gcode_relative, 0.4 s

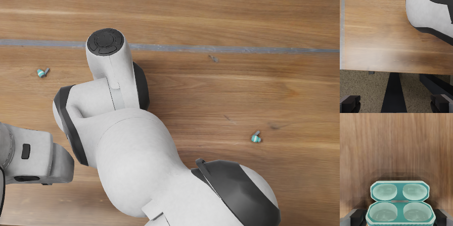R 582 120 16, 0 0 -100, -100 5 0, 69. L 321 246 304, -2 -2 -100, 1 -100 2, 78. Camera 154 1 1008, 37 0 -93, 0 -100 0

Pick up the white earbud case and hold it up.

T1 G91 G1 X1.4 Y0.2 Z0.6 A0.0 B0.0 C0.0 S54.4
